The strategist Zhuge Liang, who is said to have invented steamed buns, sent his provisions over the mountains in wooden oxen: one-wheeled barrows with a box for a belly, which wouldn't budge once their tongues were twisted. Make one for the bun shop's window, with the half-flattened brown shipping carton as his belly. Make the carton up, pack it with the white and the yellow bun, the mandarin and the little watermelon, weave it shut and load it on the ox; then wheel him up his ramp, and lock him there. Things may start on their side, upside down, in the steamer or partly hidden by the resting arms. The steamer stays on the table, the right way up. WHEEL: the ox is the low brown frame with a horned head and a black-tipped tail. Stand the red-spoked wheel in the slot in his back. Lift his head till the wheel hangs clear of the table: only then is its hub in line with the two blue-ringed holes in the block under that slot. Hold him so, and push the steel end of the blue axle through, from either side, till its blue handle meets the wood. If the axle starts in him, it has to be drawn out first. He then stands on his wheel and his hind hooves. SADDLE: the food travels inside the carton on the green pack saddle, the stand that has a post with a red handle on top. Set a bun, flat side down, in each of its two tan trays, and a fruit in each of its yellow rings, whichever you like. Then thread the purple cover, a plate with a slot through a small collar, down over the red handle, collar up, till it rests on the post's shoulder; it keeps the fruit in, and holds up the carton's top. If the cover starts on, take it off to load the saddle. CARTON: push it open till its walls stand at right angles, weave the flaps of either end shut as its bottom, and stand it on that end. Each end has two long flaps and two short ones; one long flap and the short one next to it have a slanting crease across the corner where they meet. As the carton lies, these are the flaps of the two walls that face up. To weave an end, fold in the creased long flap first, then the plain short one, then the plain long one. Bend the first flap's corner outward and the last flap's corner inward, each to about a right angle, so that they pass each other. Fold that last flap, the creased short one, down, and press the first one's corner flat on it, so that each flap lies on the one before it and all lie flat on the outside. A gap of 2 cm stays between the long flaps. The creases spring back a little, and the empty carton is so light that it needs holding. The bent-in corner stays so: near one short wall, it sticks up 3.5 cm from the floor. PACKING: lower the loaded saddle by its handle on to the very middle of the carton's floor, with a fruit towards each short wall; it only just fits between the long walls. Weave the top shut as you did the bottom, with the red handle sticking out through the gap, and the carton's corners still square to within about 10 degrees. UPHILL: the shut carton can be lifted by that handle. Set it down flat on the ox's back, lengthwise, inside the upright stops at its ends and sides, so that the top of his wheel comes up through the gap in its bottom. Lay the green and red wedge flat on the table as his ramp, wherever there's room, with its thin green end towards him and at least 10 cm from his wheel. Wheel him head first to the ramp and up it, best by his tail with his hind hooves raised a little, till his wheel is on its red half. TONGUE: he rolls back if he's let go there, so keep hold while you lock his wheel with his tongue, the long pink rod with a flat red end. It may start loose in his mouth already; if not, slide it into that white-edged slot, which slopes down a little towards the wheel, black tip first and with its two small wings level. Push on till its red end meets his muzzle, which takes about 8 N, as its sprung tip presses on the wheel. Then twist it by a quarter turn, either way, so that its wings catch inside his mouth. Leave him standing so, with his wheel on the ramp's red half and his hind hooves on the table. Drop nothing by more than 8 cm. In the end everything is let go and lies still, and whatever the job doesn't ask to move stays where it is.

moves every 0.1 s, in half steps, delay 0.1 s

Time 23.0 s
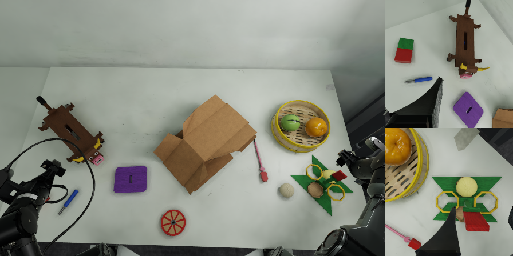C565 R625693299517596523563507423067 L395664288469573561562467571100

R460456480513500485500
R462484481507500486500
R458518483503500482500
R453540484501500481500
R465532491501500484500
